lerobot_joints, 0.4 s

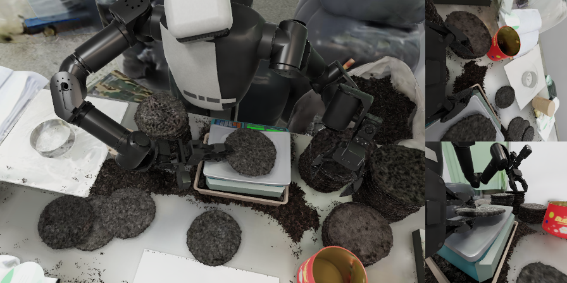R joints -80 -34 115 -105 -137 33 13, 188 111 212, -44 82 -37, 17 -32 -93, 26. L joints 31 28 46 -146 -30 74 -94, 261 446 246, 49 -22 -84, -39 -92 1, 92. Camera 718 193 1137, -51 -14 -85, -26 97 0
{"right_j1.pos": -80.5, "right_j2.pos": -34.4, "right_j3.pos": 114.7, "right_j4.pos": -105.3, "right_j5.pos": -136.6, "right_j6.pos": 33.2, "right_j7.pos": 13.3, "right_grip.pos": 28, "left_j1.pos": 30.9, "left_j2.pos": 27.6, "left_j3.pos": 46.0, "left_j4.pos": -146.0, "left_j5.pos": -30.4, "left_j6.pos": 74.0, "left_j7.pos": -94.3, "left_grip.pos": 100}

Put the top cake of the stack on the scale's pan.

{"right_j1.pos": -85.4, "right_j2.pos": -33.3, "right_j3.pos": 115.2, "right_j4.pos": -111.4, "right_j5.pos": -142.4, "right_j6.pos": 30.0, "right_j7.pos": -3.0, "right_grip.pos": 58, "left_j1.pos": 30.9, "left_j2.pos": 27.6, "left_j3.pos": 46.0, "left_j4.pos": -146.0, "left_j5.pos": -30.4, "left_j6.pos": 74.0, "left_j7.pos": -94.3, "left_grip.pos": 100}
